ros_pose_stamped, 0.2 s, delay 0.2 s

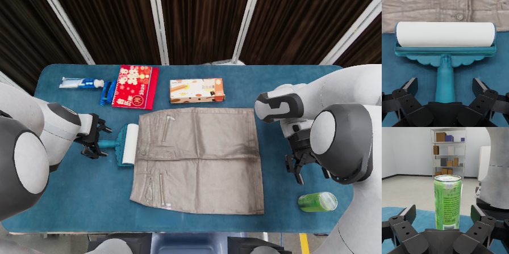R 281 -399 112, -96 -27 -12, -27 96 -1, 85. L 400 332 34, 0 -41 -91, -100 -1 0, 85. Camera 153 6 858, 37 1 -93, 4 -100 1
right_pose: {position: {x: 0.2812, y: -0.3986, z: 0.1120}, orientation: {x: 0.099, y: -0.741, z: 0.096, w: 0.657}}
right_gripper: {position: 0.0848}
left_pose: {position: {x: 0.3995, y: 0.3318, z: 0.0335}, orientation: {x: 0.696, y: -0.686, z: 0.151, w: 0.149}}
left_gripper: {position: 0.0849}

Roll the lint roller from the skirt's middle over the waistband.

right_pose: {position: {x: 0.2867, y: -0.3949, z: 0.1191}, orientation: {x: 0.096, y: -0.734, z: 0.085, w: 0.667}}
right_gripper: {position: 0.0845}
left_pose: {position: {x: 0.3994, y: 0.3316, z: 0.0333}, orientation: {x: 0.696, y: -0.686, z: 0.151, w: 0.149}}
